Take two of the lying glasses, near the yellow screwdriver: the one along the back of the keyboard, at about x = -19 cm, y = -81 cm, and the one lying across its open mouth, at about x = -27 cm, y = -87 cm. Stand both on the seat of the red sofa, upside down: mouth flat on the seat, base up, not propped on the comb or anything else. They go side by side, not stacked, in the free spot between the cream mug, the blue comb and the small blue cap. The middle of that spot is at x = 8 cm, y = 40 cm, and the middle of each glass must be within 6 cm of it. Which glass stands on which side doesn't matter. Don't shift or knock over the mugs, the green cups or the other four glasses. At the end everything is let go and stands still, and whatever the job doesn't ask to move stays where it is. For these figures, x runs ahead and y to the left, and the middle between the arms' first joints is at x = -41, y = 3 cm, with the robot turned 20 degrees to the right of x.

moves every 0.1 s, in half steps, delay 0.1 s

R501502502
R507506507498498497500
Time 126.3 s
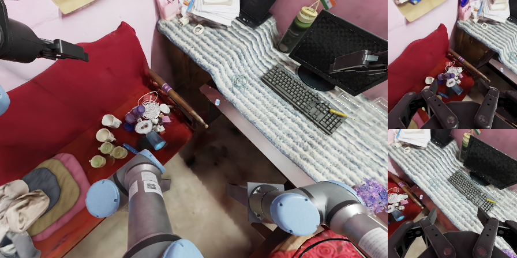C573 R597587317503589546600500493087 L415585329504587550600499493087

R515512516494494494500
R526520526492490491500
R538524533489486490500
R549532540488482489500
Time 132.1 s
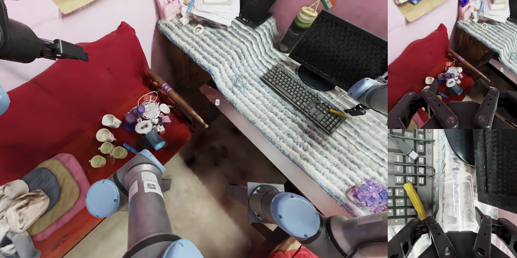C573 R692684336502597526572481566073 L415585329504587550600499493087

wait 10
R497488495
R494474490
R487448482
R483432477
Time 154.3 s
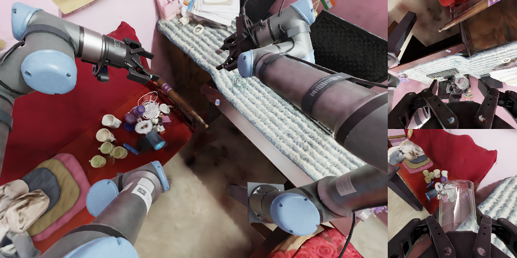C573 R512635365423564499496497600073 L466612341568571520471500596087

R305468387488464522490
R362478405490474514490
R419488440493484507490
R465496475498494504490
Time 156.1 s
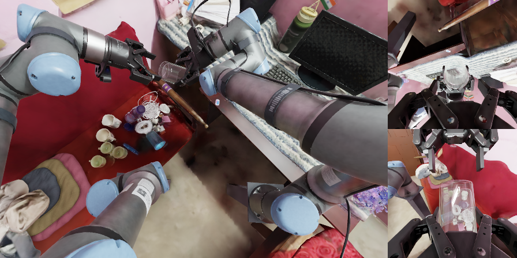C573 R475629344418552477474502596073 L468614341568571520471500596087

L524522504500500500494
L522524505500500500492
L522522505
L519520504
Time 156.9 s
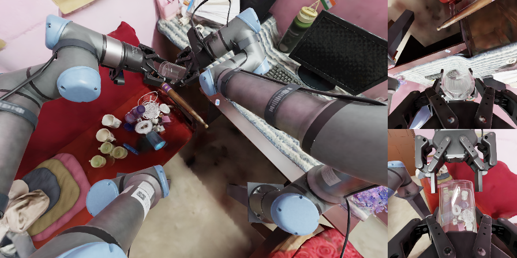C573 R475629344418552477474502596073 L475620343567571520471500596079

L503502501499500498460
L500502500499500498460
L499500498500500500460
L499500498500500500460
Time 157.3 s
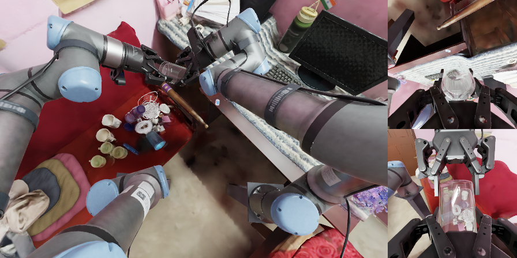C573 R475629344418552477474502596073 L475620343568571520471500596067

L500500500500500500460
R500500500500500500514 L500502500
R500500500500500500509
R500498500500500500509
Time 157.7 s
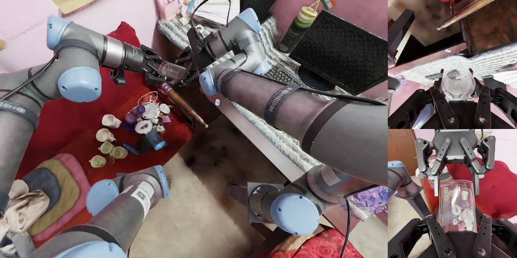C573 R475629344418552477474502596075 L475620343568571520472500596067

R500498500500500500505
hold
hold
hold
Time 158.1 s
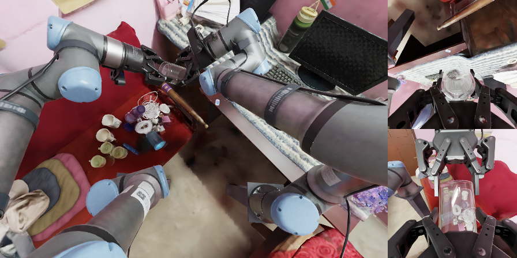C573 R475629344418552477474502596082 L475620343568571520472500596067

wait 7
R507492503 L488488496
R512482504 L479476492
R524466508 L459452488
R533456510 L448442486499500503490
R542442514 L429426481498500508490
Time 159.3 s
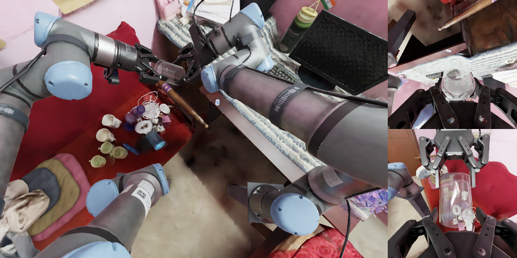C573 R478625344418552476474502596082 L470615342568571520472501596067

R545436514 L422420478497500514490
R550430516 L416410475495500522490
R551430517 L415408474493500526490
R547434515 L420414475493500526490
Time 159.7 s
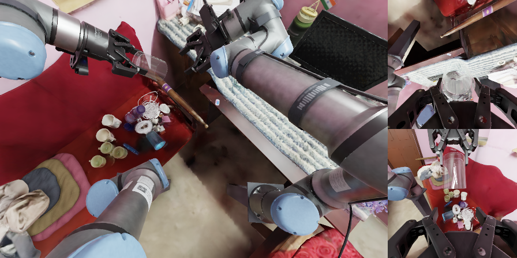C573 R486613347418552476474502596082 L456601338561577518471501596067

R542442514 L429424478493500523490
R529460508 L450448484495500518490
R520472506 L465464489497500514490
R508488502 L485484495499500506490
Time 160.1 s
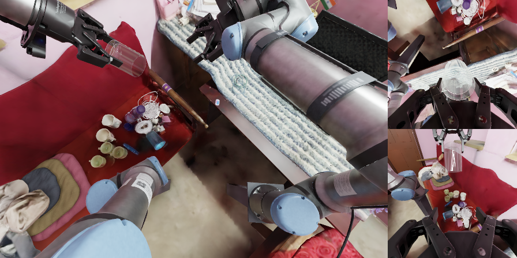C573 R493603349418552477474502596082 L445589334550585514471501596067

R506494501 L494492499
L500498500
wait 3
L495504503
L481518515499500503490
L459542528502500506490
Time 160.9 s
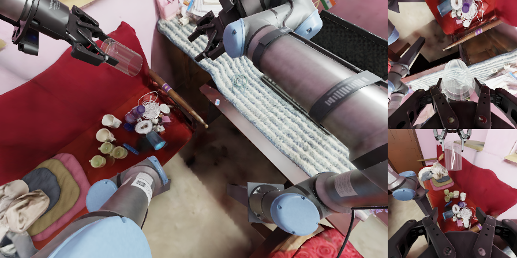C573 R494602349418551477474502596082 L443588334548586514471500596067

L439568541501500509490
L421592550502502511490
L404612558500502512490
L392634557500502514490
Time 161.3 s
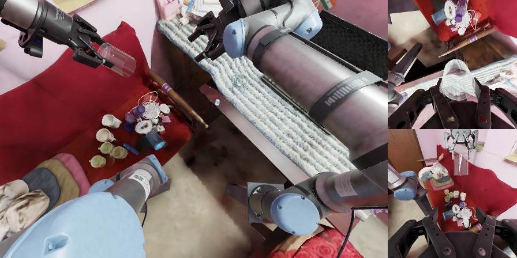C573 R494602349418551477474502596082 L431600342543589515472498596067

L381650552498502515490
L375666542499502517490
L370676530497502518490
L372686515497502518490
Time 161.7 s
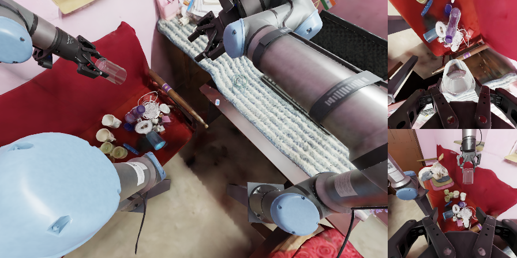C573 R494602349418551477474502596082 L409628351534593514474495596067

L377690500496502519490
L385690483496502519490
L396686467494502520490
L407678450493504519490
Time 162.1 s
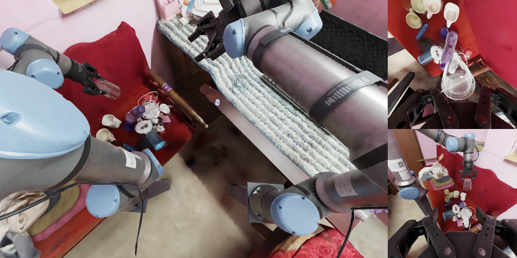C573 R494602349418551477474502596082 L387662351522597512475494597067

L419668440493504519490
L433654431492502517490
L447638424492502514490
L460620421491502513490
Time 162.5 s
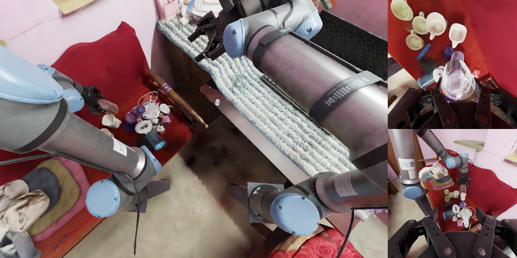C573 R494602349418551477474502596082 L372692340511599507478495597067

L468604423493502511490
L478588428493502511490
L485570436494502509490
L493552448494502509490
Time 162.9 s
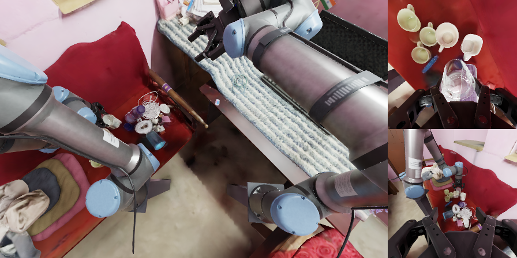C573 R494602349418551477474502596082 L366710327504600503479498598067

L496538460494500506490
L498524475
L500510488
L501502497
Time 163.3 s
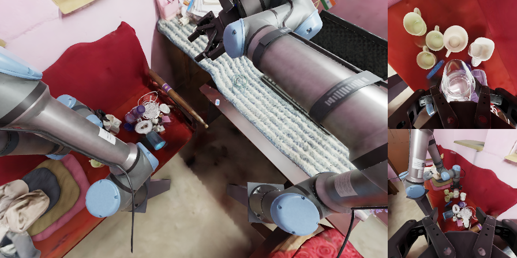C573 R494602349418551477474502596082 L365716321500600500480500598067

hold
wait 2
L500514500
L492552505
L486600509
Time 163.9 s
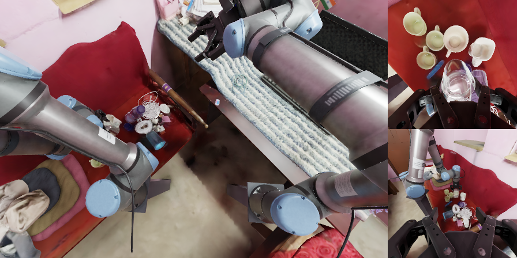C573 R494602349418551477474502596082 L365718320500600500480500598067

L485638510
L495650503
L505638497
L507596493
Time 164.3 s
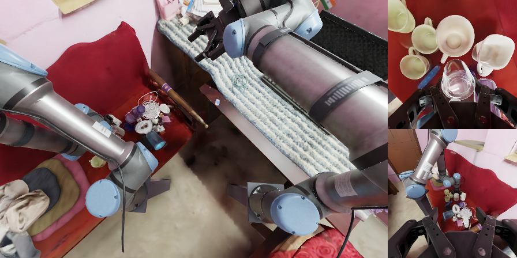C573 R494602349418551477474502596082 L364741322500600500480500598067

L504544495
L500510500
hold
hold
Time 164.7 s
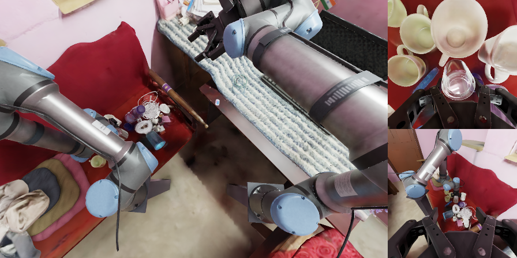C573 R494602349418551477474502596082 L364750321500600500480500598067

hold
L498502501
hold
L498504501
L500504500
L500506500
L500504500
L500504500
L500504500
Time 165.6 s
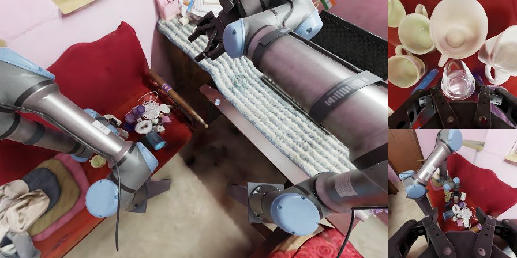C573 R494602349418551477474502596082 L364751321500600500480500598067

L500506500
L500506500
L500504500
L502504499
L500504500
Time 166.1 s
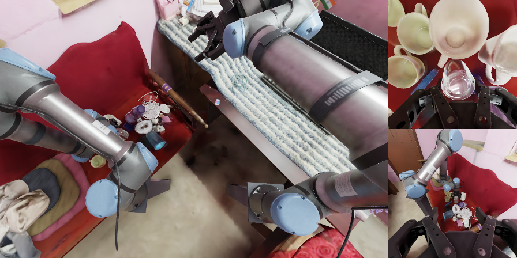C573 R494602349418551477474502596082 L364752321500600500480500598067

L500506500
L500500500
hold
L500498500
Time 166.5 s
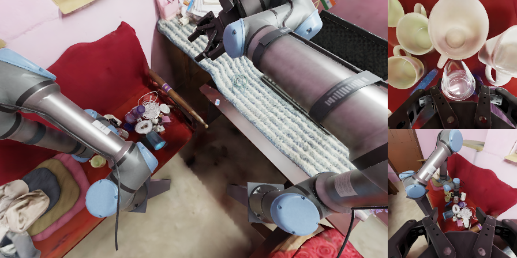C573 R494602349418551477474502596082 L364752321500600500480500598068

hold
L500498500500500500514
L500498500501500502513
L500498500501500502513
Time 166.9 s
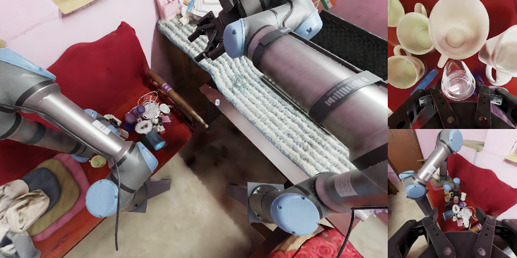C573 R494602349418551477474502596082 L364752321500600500480500598070

L500500500500500500508
hold
hold
hold
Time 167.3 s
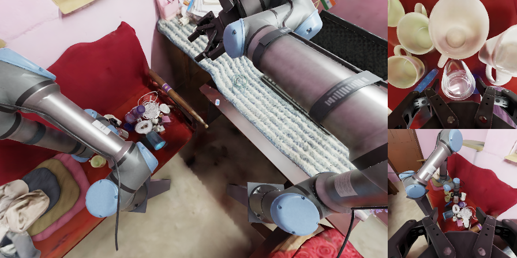C573 R494602349418551477474502596082 L364752321500600500480500598080

hold
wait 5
L500488500
L500476500
L500444500
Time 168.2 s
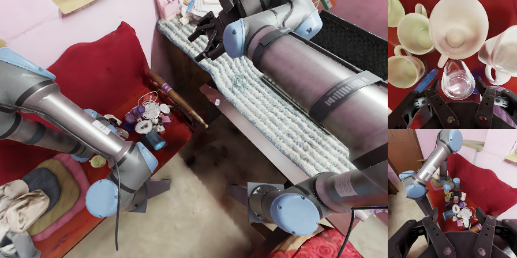C573 R494602349418551477474502596082 L364751321500600500480500598080

L500422500
L498390501
L498378501
L507372503
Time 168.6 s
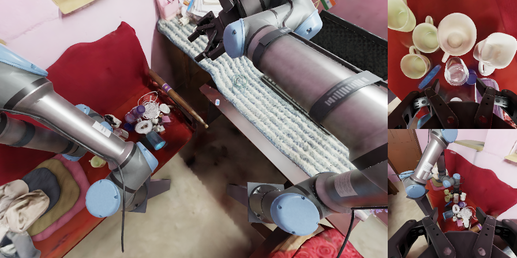C573 R494602349418551477474502596082 L364736321500600500480500598080

L515378505
L521402508
L521422508
L515462505
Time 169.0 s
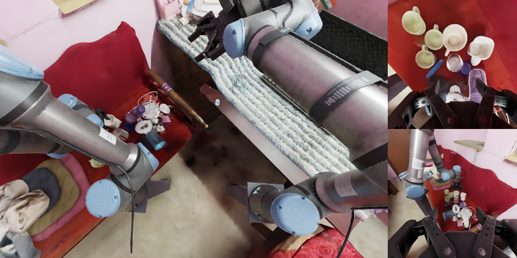C573 R494602349418551477474502596082 L367715322500600500480500598080

L506484501
hold
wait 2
L514474503
L527448504
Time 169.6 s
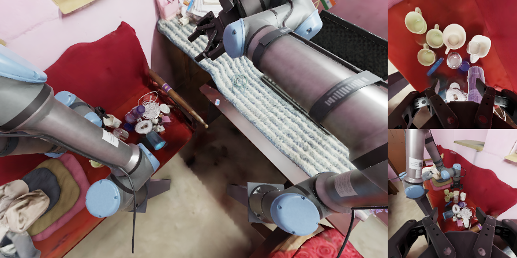C573 R494602349418551477474502596082 L368711322500600500480500598080

L539416509
L543410508
L552396512500500500506
L556392514502500499506
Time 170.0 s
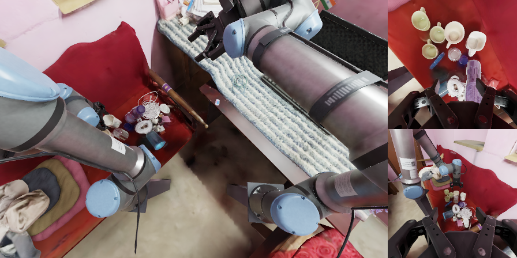C573 R494602349418551477474502596082 L375698323500600500480501598081

L565390516502500496507
L569396515504498491500
L580402518505498485500
L586408519507498481500
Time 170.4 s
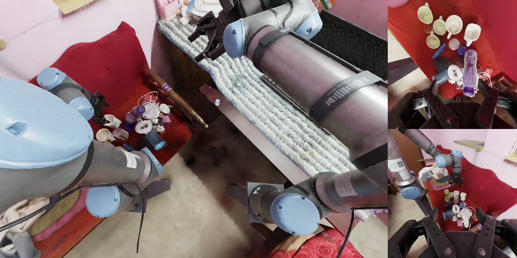C573 R494602349418551477474502596082 L387679326505600501479500598087

L594414521507498477500
L596416520506496475500
L598416521507496474500
L598416521507498474500
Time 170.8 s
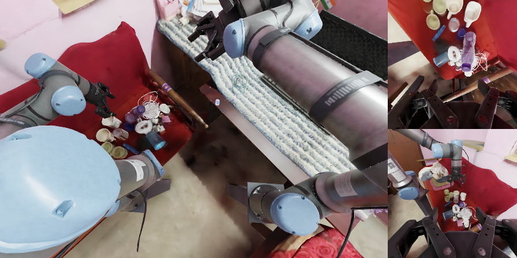C573 R494602349418551477474502596082 L405663329519598504477500597087

L599418522507498474500
L599418522507498474500
L600418519507496474500
L600416519507496474500
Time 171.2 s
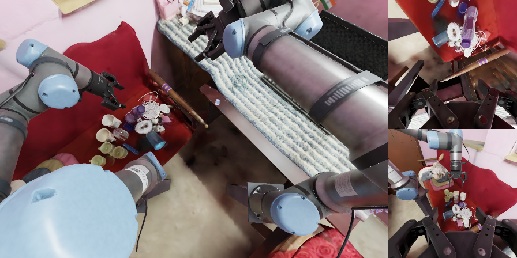C573 R494602349418551477474502596082 L423648333535593509476499597087

L600416519507496474500
L600416519507498474500
L598416521507498474500
L598416521507498474500
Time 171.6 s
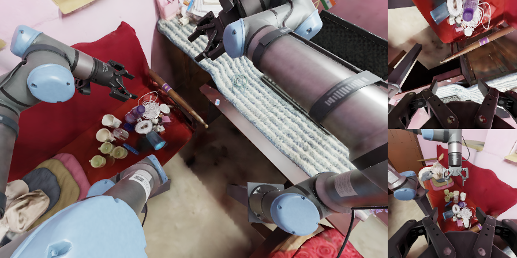C573 R494602349418551477474502596082 L441633336550585514474500597087

L596420520506496475500
L593422517506498475500
L578434514506498480500
L565444513505498482500
